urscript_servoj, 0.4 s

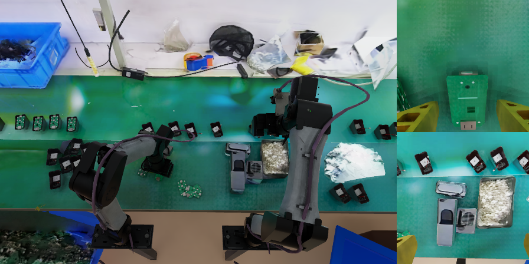R joints -12 76 97 -84 -7 -11, 270 -269 312, 46 2 -89, 2 -100 -2, 94. L joints -24 98 53 -46 0 -8, 244 121 17, -2 0 -100, -27 -96 0, 52. Camera -139 -31 918, 54 0 -84, 1 -100 1
servoj([-0.2125, 1.3330, 1.6895, -1.4625, -0.1193, -0.1990]) # right
rq_move(0) # right
servoj([-0.4179, 1.7107, 0.9224, -0.8015, 0.0062, -0.1458]) # left
rq_move(116) # left

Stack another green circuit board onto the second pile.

servoj([-0.4540, 1.6515, 1.0129, -0.9509, 0.0122, -0.0134]) # left
rq_move(114) # left
